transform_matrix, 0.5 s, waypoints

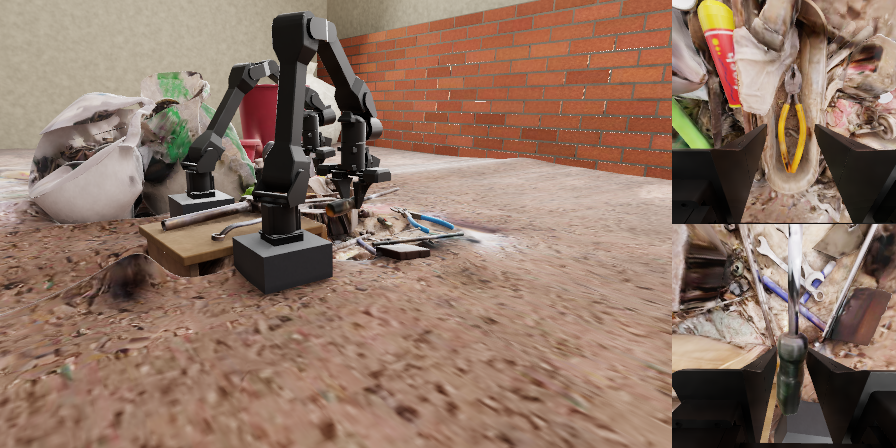R 253 -121 244, -3 -2 -100, 25 -97 1, 28. L 429 353 248, 10 9 -99, 18 -98 -7, 55. Camera -360 -952 480, 54 80 -27, 83 -56 0
right matrix: 0.969 0.246 -0.029 0.253 0.246 -0.969 -0.022 -0.121 -0.034 0.014 -0.999 0.244; gripper: 0.028
left matrix: 0.979 0.181 0.096 0.429 0.172 -0.981 0.092 0.353 0.111 -0.073 -0.991 0.248; gripper: 0.055

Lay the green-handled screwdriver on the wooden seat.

right matrix: 0.970 0.243 -0.021 0.236 0.243 -0.970 -0.017 -0.108 -0.024 0.012 -1.000 0.292; gripper: 0.000
left matrix: 0.993 0.063 0.100 0.434 0.056 -0.996 0.071 0.336 0.105 -0.065 -0.992 0.282; gripper: 0.054
